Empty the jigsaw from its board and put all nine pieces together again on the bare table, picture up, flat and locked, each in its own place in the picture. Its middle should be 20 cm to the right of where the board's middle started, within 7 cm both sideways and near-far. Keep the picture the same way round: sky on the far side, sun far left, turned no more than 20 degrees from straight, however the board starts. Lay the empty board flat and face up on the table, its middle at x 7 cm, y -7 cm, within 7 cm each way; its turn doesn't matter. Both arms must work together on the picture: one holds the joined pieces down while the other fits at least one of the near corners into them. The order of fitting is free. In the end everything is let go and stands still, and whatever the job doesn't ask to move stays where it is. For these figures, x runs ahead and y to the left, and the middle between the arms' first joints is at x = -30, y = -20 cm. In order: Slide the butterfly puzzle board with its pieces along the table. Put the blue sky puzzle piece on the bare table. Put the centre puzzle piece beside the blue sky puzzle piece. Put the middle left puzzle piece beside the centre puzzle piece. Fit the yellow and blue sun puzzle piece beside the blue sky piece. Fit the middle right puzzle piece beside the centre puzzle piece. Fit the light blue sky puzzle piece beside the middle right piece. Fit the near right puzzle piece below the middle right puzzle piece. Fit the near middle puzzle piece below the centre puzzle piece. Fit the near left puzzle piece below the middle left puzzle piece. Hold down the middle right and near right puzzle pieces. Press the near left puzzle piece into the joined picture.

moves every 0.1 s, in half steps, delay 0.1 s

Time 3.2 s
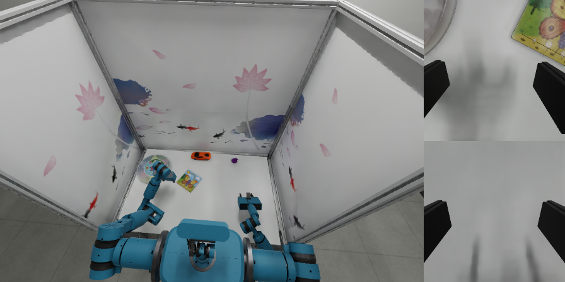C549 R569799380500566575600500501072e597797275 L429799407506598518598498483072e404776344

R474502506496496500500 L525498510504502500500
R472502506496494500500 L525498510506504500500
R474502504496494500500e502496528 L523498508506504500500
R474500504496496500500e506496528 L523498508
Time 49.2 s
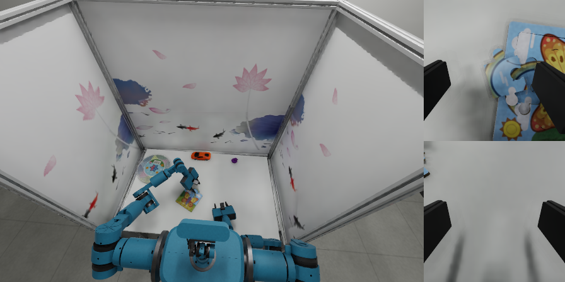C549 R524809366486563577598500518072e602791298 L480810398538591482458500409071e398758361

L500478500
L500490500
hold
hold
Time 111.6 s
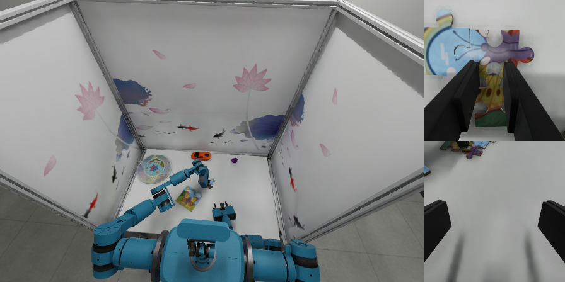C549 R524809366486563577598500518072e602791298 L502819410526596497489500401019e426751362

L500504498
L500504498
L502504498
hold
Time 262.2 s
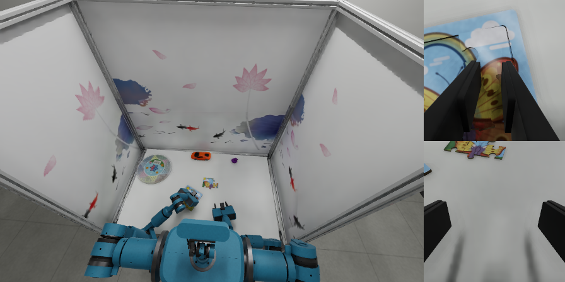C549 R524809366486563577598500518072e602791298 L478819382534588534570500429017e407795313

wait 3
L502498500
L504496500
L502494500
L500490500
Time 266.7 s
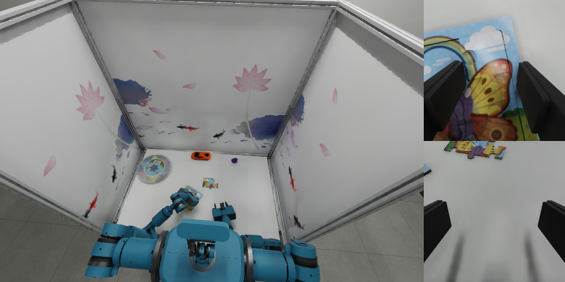C549 R524809366486563577598500518072e602791298 L478817381533588533571500430031e409794314

L500504500500500500484
L498504500500500500495
L498506500
L498506500
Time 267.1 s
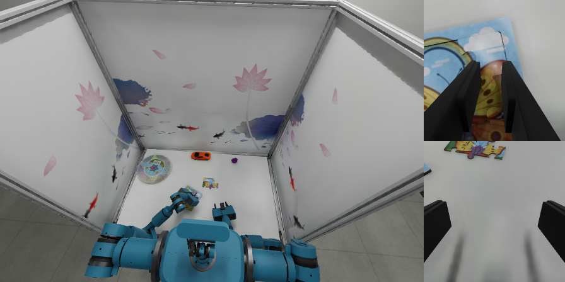C549 R524809366486563577598500518072e602791298 L478817381534588534571500429017e409794314

L498504500
L500504502
L500504500
hold
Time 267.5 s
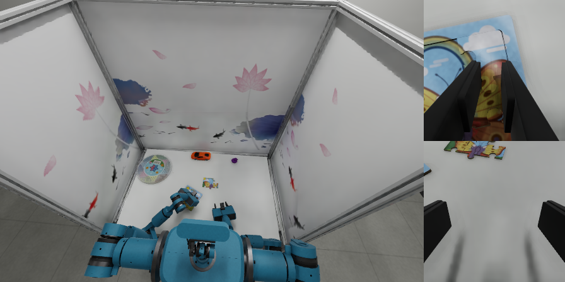C549 R524809366486563577598500518072e602791298 L478818382534588533571500429016e408795314

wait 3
L498502500
L498504502
L498504502
hold
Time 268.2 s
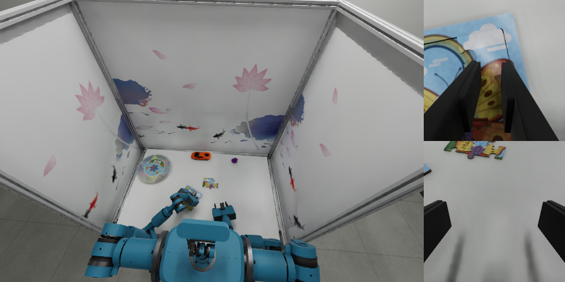C549 R524809366486563577598500518072e602791298 L478819382534588534571500429016e408795313

L500502500
L500504500
L498504502
L498504502
hold
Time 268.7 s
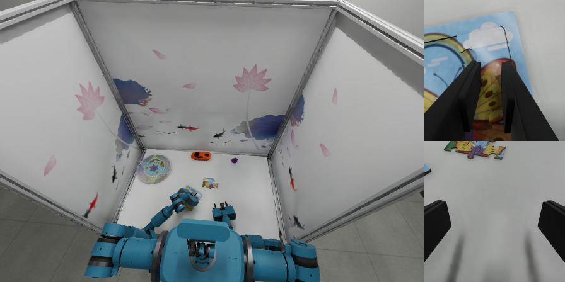C549 R524809366486563577598500518072e602791298 L478819382534588534571500429016e408795313

hold
hold
hold
L500500498500500500491
L500500498500500500491
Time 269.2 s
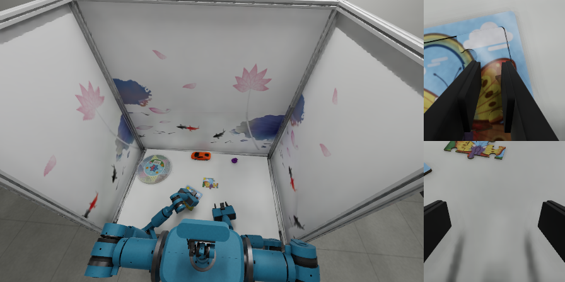C549 R524809366486563577598500518072e602791298 L478819382534588534571499429010e407795313

hold
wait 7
L502496500
L504492502
L504490502
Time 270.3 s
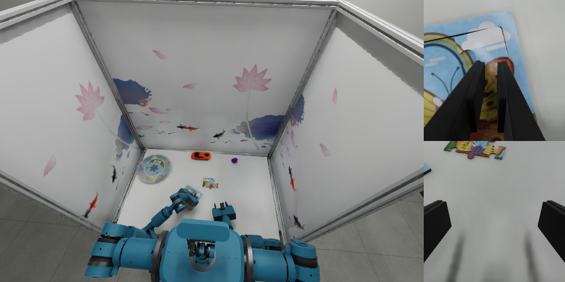C549 R524809366486563577598500518072e602791298 L478819382534588533571500429010e408795314

L502492500
L500492500
L500490500
L502494500
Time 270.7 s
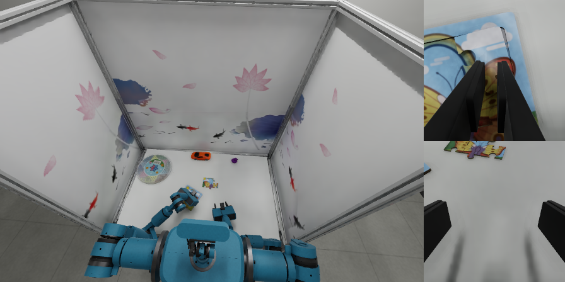C549 R524809366486563577598500518072e602791298 L477818382533588533571500429010e408794314

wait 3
L500496500
L500494500
L511496507502498500500
L519498515502494500500
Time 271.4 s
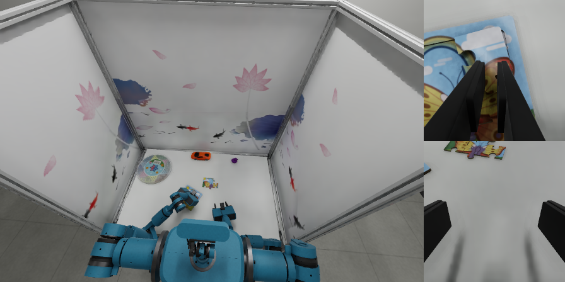C549 R524809366486563577598500518072e602791298 L478817383533588534571500430010e410794315

L521500516500494500500
L521500518500494500500
L521498518500494500500
L519498517500494500500e510490521
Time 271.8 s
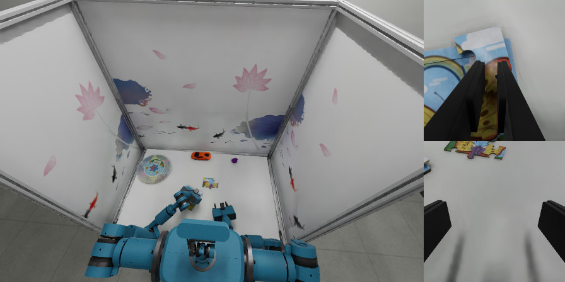C549 R524809366486563577598500518072e602791298 L484817387531588536575500434010e414792318

L519498517500494500500e506490522
L521500516500494500500
L521500516500494500500
L519498515500494500500
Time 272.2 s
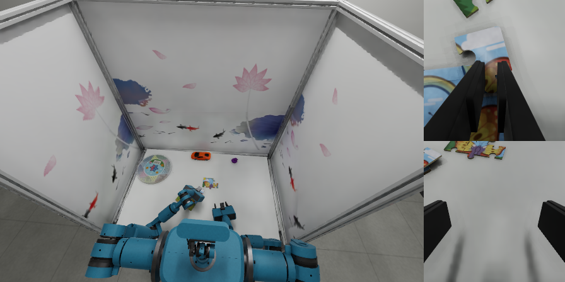C549 R524809366486563577598500518072e602791298 L487817390530588537578500437010e417791321

L517498515
L517498513500496500500e500490522
L513500511500494500500e496490522
L511500509
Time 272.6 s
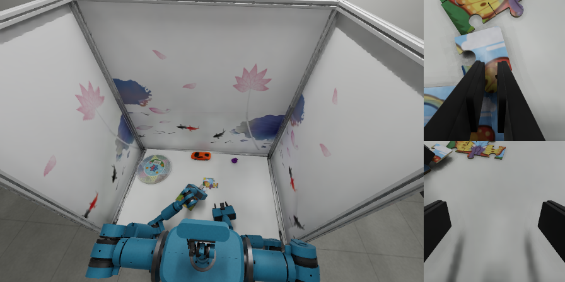C549 R524809366486563577598500518072e602791298 L491817393528588538580500441010e420789323

L513498509502498500500
L513498509500496500500
L509500507
L509498507500498498500e497494514
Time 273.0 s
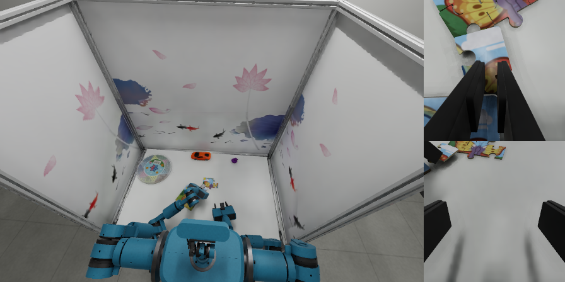C549 R524809366486563577598500518072e602791298 L493817394527588538581500442010e421788325

L509500507502496500500e495494514
L507500508
L506500506
L506498504500498500500
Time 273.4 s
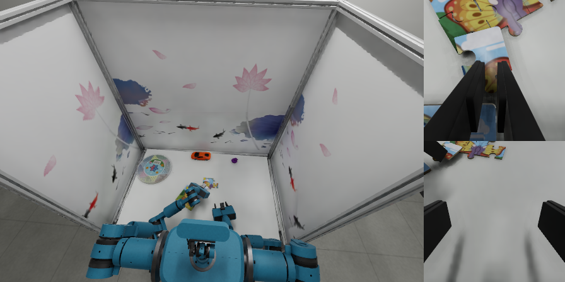C549 R524809366486563577598500518072e602791298 L495817396527588539582501443010e421787327

L504498504
L504500504
L504500504
L504498504500498498500e495494512
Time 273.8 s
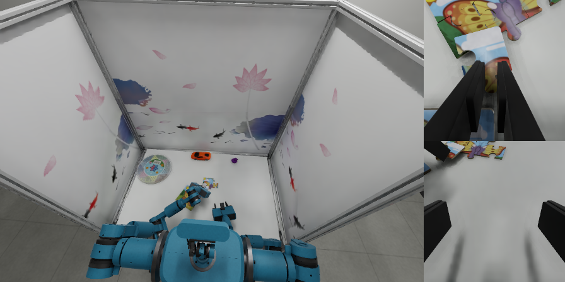C549 R524809366486563577598500518072e602791298 L496817397527588540583500444010e422786328

L504498504e495494512
L502500504
L504500502
L504500502500498500500
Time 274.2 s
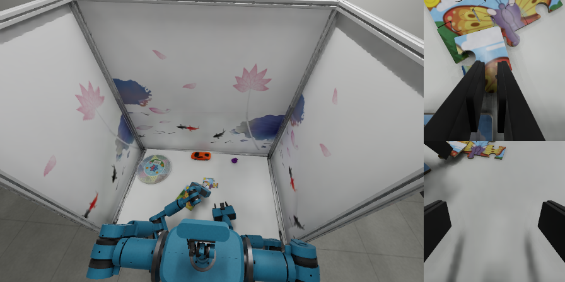C549 R524809366486563577598500518072e602791298 L496817397526588540583500445010e422785329

L504500504
L504500504
L504498504
L504498504500498500500
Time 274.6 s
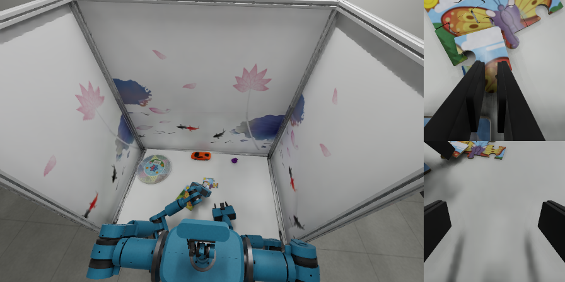C549 R524809366486563577598500518072e602791298 L497817398526588540584500445010e423785329

hold
hold
Le495496508
Le495496508
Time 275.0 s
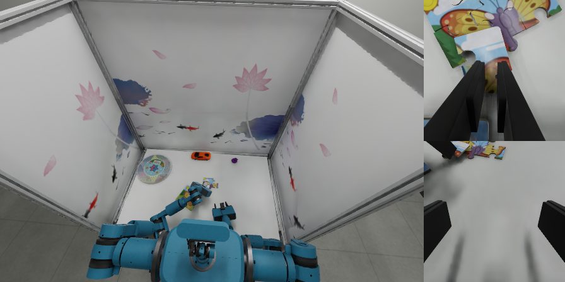C549 R524809366486563577598500518072e602791298 L498817398526588540584500446010e423785330

hold
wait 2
L511500507500496500500
L519500515500494500500
L523498516500494500500
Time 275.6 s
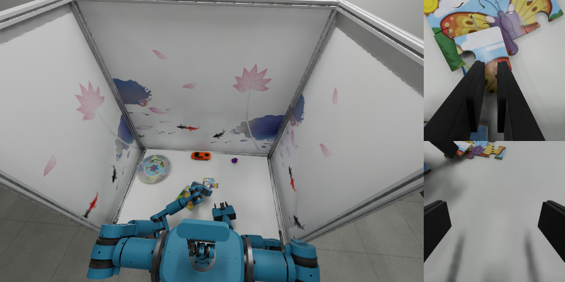C549 R524809366486563577598500518072e602791298 L500817400525588541585500448010e425784331

L521500516500494500500
L521498516500494500500
L519498515500494500500
L519498515500494500500e510482521
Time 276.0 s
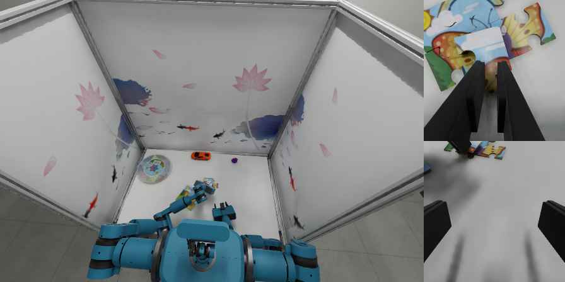C549 R524809366486563577598500518072e602791298 L504817403523588542588500452010e430781333

L521500516500494500500e510478525
L519500519500494500500
L519498517500494500500
L519498515500494500500
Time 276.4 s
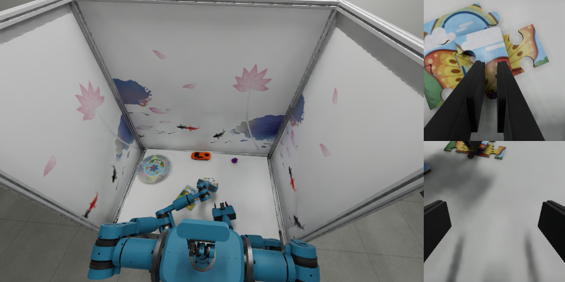C549 R524809366486563577598500518072e602791298 L509817407521588543590500456009e433777336

L517498513
L513500509500496500500e505484518
L511500509e503484518
L513498511502496500500
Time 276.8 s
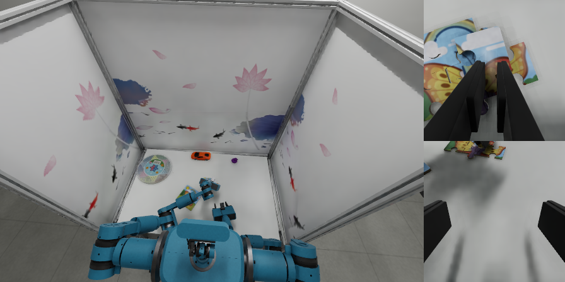C549 R524809366486563577598500518072e602791298 L512817409519588544591500460009e436774339

L511498509
L511500507500498500500
L509500507
L508498505500496500500e503486516
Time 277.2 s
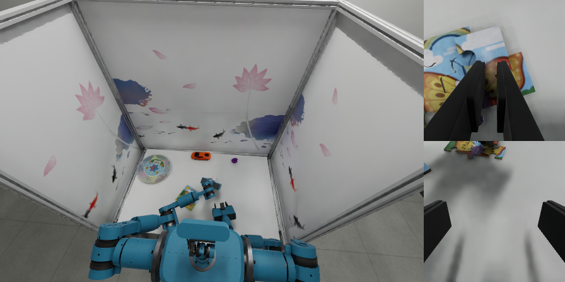C549 R524809366486563577598500518072e602791298 L514817411519588544592500461009e438772340

L506498506e501486516
L505498508
L504500506
L504500504500498500500
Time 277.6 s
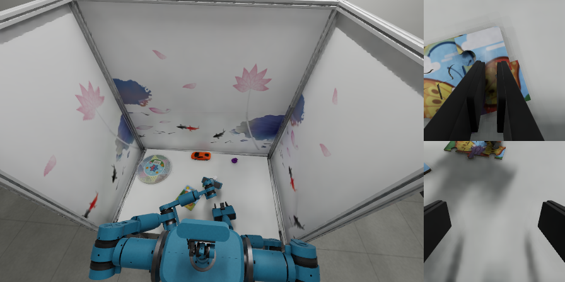C549 R524809366486563577598500518072e602791298 L515817412518588545593500462009e439770341

L504500504
L504500504
L504500504500498500500
L504500504
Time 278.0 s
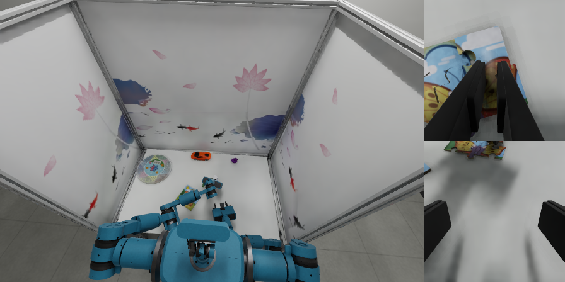C549 R524809366486563577598500518072e602791298 L516817413517588544593500463009e440769342

L504500504
L502500504500498500500
L502498502
L504498502e499492510
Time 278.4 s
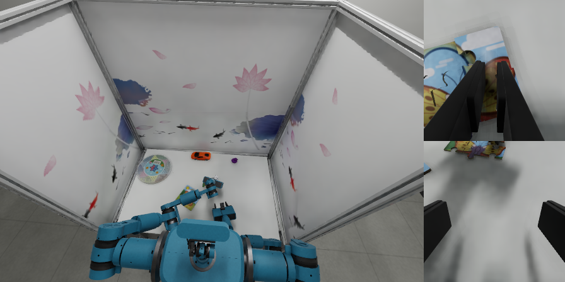C549 R524809366486563577598500518072e602791298 L517817413517588545593500464009e441768342

L504500504e499490510
L504500504500498500500
L502500504
L502500504
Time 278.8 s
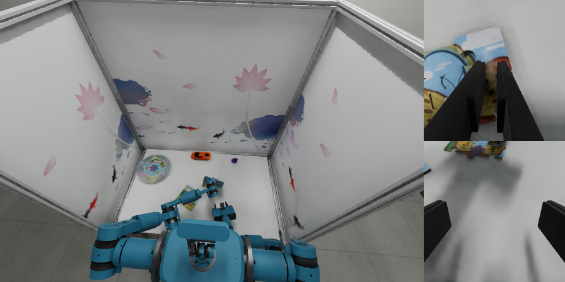C549 R524809366486563577598500518072e602791298 L518817414517588545594500465009e441767343

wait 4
L500500500
L500502498
L498504498
L498506498
L498506498
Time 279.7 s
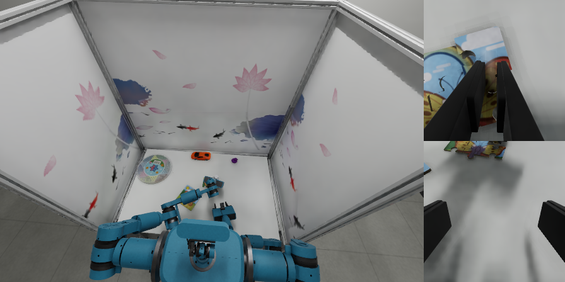C549 R524809366486563577598500518072e602791298 L518818414517588545594500465009e441767343

L498506498
L498504500
L498504498
L498504498
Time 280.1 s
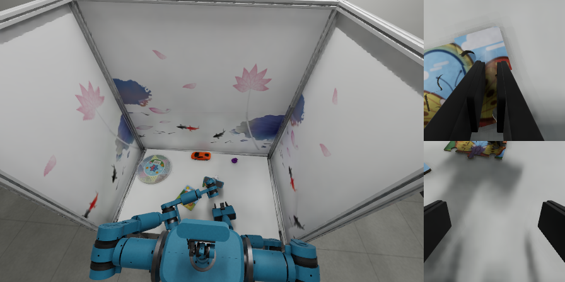C549 R524809366486563577598500518072e602791298 L517818414517588545594500465009e441768343

L498506500
hold
hold
hold
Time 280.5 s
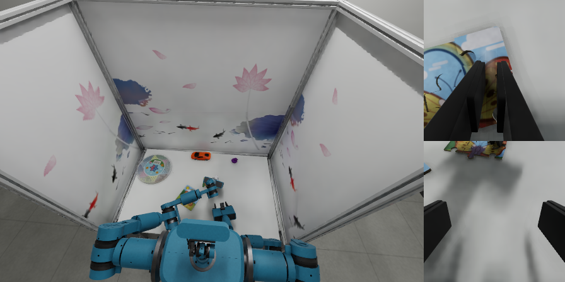C549 R524809366486563577598500518072e602791298 L517819414517588545594499465009e441768343

hold
L500500498500498500508
L500500498500498500508
hold
hold
